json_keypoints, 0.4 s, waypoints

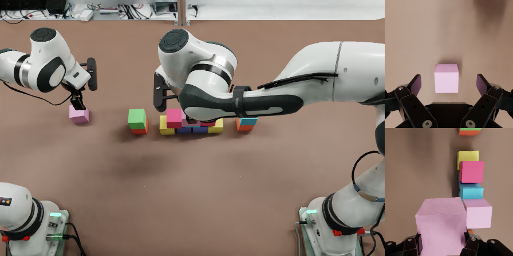R 298 -36 279, 3 -14 -99, 100 2 3, 55. L 433 392 142, -1 2 -100, -99 -16 0, 88. Camera -147 -18 1094, 43 -2 -90, -2 -100 1
{"right": {"points": [294.3, -20.1, 398.0, 260.2, -37.2, 278.1, 335.4, -35.7, 280.1]}, "left": {"points": [434.3, 389.5, 262.2, 380.1, 383.4, 142.5, 486.5, 400.8, 141.9]}}

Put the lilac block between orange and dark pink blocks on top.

{"right": {"points": [378.2, 35.2, 332.5, 360.2, 18.6, 213.7, 395.6, 18.9, 213.6]}, "left": {"points": [430.0, 446.0, 210.1, 376.5, 437.6, 90.1, 483.2, 456.0, 90.1]}}
